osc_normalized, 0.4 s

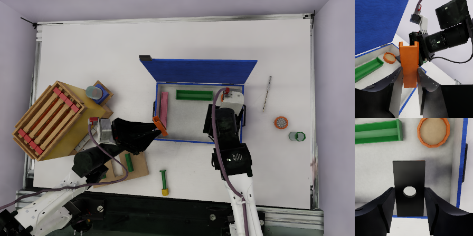R 360 -226 123, 54 7 -84, -9 -99 -14, 46. L 328 -38 243, 54 -82 17, -76 -40 51, 22. Camera 327 -194 896, 5 13 -99, 4 -99 -13

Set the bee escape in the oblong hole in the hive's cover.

[0.008, 0.199, 0.185, 0.341, -0.072, -0.013, 1.00, -0.028, -0.001, 0.007, -0.022, 0.035, 0.001, 1.00]
